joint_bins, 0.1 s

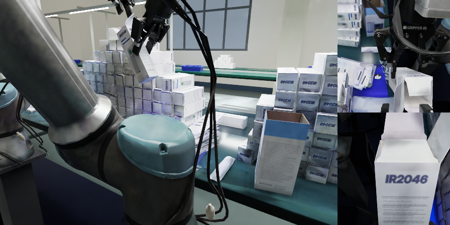R joints 89 -120 115 -84 -60 89, 280 -44 340, 0 50 -87, 100 -1 0, 48. L joints 53 -106 92 -87 -120 -127, 322 59 462, -18 -49 -85, -98 9 15, 35. Camera -245 -486 347, 80 53 -29, 55 -84 0

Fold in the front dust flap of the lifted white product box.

128 128 128 128 128 128 137 127 128 129 127 128 127 104
